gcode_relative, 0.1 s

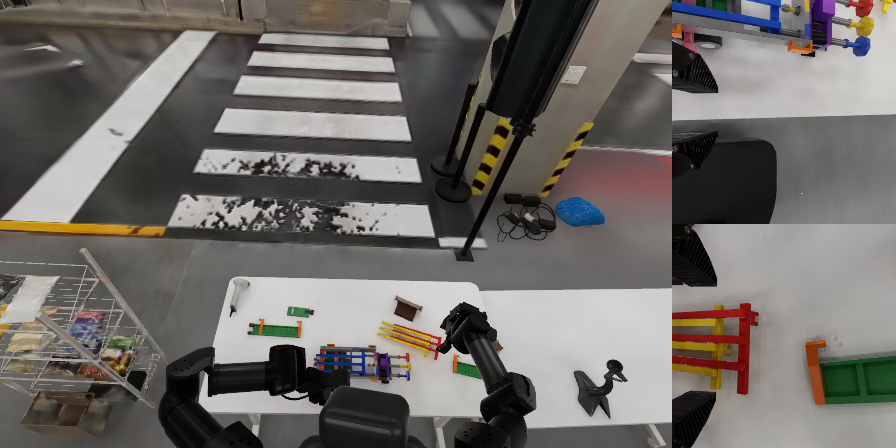R 516 -402 87, 8 19 -98, -92 39 0, 92. L 280 17 124, -2 -51 -86, -100 4 0, 34. Camera -95 78 1398, 69 -4 -72, -2 -100 3

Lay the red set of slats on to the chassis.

T1 G91 G1 X-0.1 Y0.8 Z-0.1 A0.0 B0.0 C0.0 S91.1
T2 G91 G1 X0.0 Y0.0 Z0.0 A0.0 B0.0 C0.0 S34.0
